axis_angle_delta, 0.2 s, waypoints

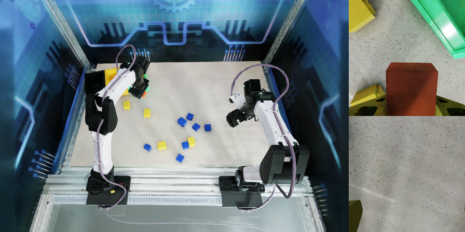R 279 -311 150, 24 -1 -97, 46 -88 12, 88. L 452 182 117, 24 10 -97, 88 -45 17, 29. Camera -159 -27 943, 49 3 -87, 1 -100 -3

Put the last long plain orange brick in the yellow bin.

right position: 0.0 0.0 0.0; rotation: 0.42 -0.71 -0.56 0.1; gripper: 8.8
left position: 3.7 7.6 1.5; rotation: -0.18 -0.34 0.92 26.2; gripper: 1.4
